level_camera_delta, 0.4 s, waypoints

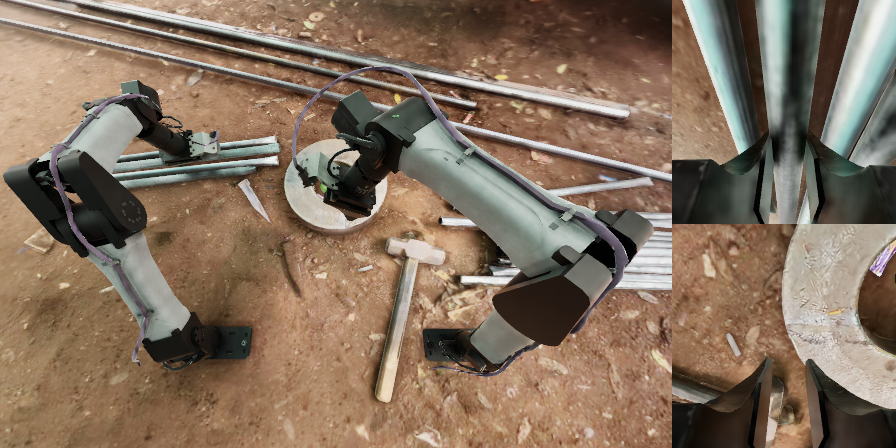R 29 473 199, -44 89 -11, 6 15 99, 27. L -475 586 418, -1 97 25, 16 24 -96, 23. Camera 612, 0 94 33, 100 0 0

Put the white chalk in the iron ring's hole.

R556538387517467485506 L500500500500500500477
